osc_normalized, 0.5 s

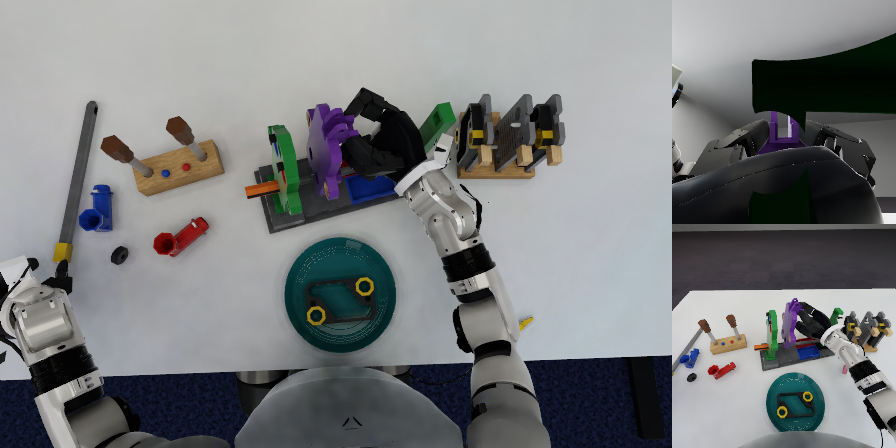R 371 -11 209, -10 73 67, 99 16 -3, 26, tips -12 65 124, -13 100 122, -48 41 56. L 232 452 39, 60 -5 -80, 8 100 0, 35, tips 10 55 125, 11 98 132, 47 35 55. Camera 155 15 692, 20 -1 -98, -3 -100 1

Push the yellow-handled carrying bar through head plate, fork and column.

[0.002, -0.001, 0.000, -0.002, -0.003, 0.005, 0.96, 0.000, 0.000, 0.000, 0.000, 0.000, 0.000, 0.000, 0.000, 0.000, 0.000, 0.000, 0.000, 0.000, 0.000, 0.000, 0.12, 0.000, 0.000, 0.000, 0.000, 0.000, 0.000, 0.000, 0.000, 0.000]
